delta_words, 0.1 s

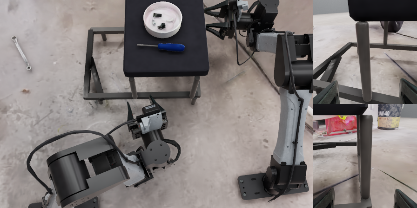R 163 764 601, -100 0 9, 9 2 100, 63. L -51 746 294, -34 0 94, 94 4 34, 63. Camera 883, -1 93 36, 100 1 0

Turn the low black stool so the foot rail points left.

done
